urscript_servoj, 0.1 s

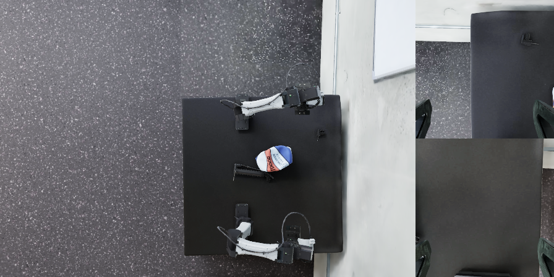R joints -4 70 88 -85 -4 -6, 241 -314 286, 38 4 -92, 5 -100 -2, 98. L joints 12 76 98 -83 5 11, 275 353 319, 48 1 -88, 0 -100 -1, 98. Camera -175 213 2014, -1 -3 -100, 100 0 -1
servoj([-0.0713, 1.2294, 1.5317, -1.4817, -0.0728, -0.1079]) # right
rq_move(0) # right
servoj([0.2125, 1.3337, 1.7068, -1.4535, 0.0918, 0.1943]) # left
rq_move(0) # left

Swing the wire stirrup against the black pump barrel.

servoj([0.3181, 1.0310, 1.3254, -1.4949, 0.1040, 0.3175]) # right
